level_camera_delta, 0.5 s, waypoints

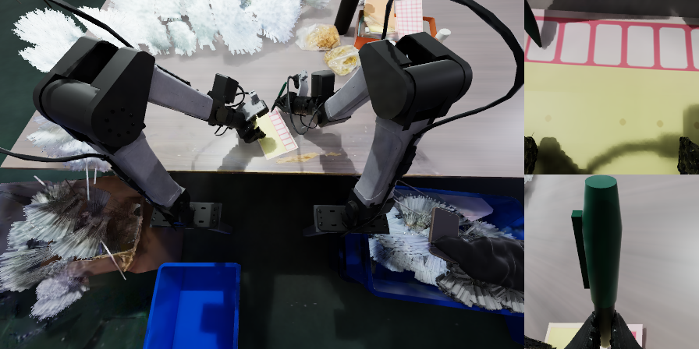R 45 516 494, -73 42 54, 65 66 38, 9. L -30 540 404, 62 74 27, 41 0 -91, 84. Camera 555, -3 93 37, 100 3 0

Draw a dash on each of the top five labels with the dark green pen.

R518502508500502499491 L492522482491500504500
